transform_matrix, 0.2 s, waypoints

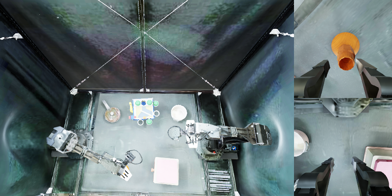R 12 -278 235, 0 -1 -100, -100 1 0, 33. L -176 132 89, -1 -1 -100, 64 77 -1, 49. Camera -188 -37 1241, 41 1 -91, 1 -100 -1
right matrix: -0.006 -1.000 0.004 0.012 -1.000 0.006 -0.006 -0.278 0.006 -0.004 -1.000 0.235; gripper: 0.033
left matrix: -0.770 0.638 -0.011 -0.176 0.638 0.770 -0.008 0.132 0.003 -0.013 -1.000 0.089; gripper: 0.049

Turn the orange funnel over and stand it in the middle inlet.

right matrix: -0.006 -1.000 0.004 0.012 -1.000 0.006 -0.007 -0.279 0.007 -0.004 -1.000 0.235; gripper: 0.034
left matrix: -0.771 0.636 -0.003 -0.174 0.636 0.771 0.009 0.138 0.008 0.005 -1.000 0.084; gripper: 0.050
